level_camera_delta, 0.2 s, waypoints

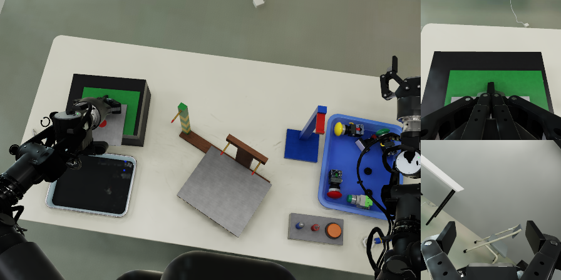R 481 841 488, 10 -14 99, 74 -65 -16, 87. L -289 1029 452, 5 79 62, 100 0 -9, 0. Camera 1154, 0 95 31, 100 0 0

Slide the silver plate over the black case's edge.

L500475495502498494500
